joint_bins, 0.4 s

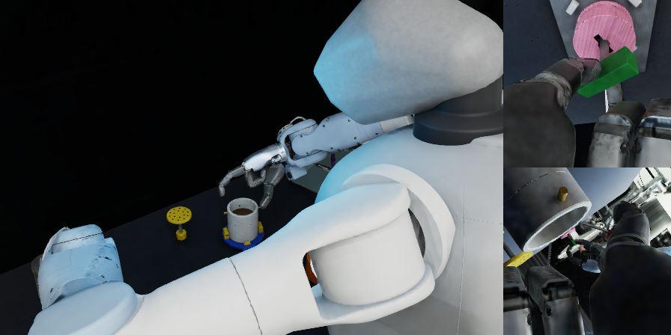R joints 82 -34 -14 65 -76 1 31, 490 -39 111, -28 65 -71, -92 -40 -1, 93, tips -67 -40 198, -69 -148 199, -27 -76 98, -7 -80 92, 11 -87 83. L joints 70 -68 6 86 -100 15 -20, 509 383 81, 6 3 -100, 94 32 6, 12, tips -44 86 193, -44 108 194, -22 76 100, -3 78 94, 16 85 83. Camera -194 547 797, 63 -56 -55, -66 -75 0

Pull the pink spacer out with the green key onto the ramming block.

128 128 128 128 128 128 128 255 128 128 128 128 128 128 128 128 128 128 128 128 128 128 128 129 128 128 128 128 129 128 84 128 128 128 128 128 128 128 128 128 128 128 128 128 128 128
